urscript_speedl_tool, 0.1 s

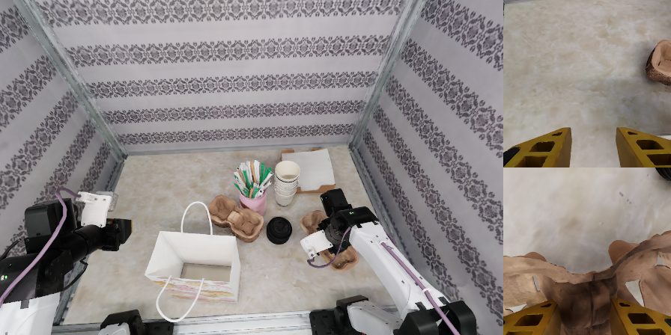R 236 740 300, 5 98 22, -42 -18 89, 30. L -349 552 269, 6 71 70, 100 0 -8, 30. Camera 849, -1 77 63, 100 2 0

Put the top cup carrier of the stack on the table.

speedl(in_tool([-0.007, -0.022, 0.061, 0.01, -0.01, 0.07]), a=5) # right
rq_move(183) # right
speedl(in_tool([0.000, 0.000, 0.000, 0.00, 0.00, 0.00]), a=5) # left
rq_move(172) # left
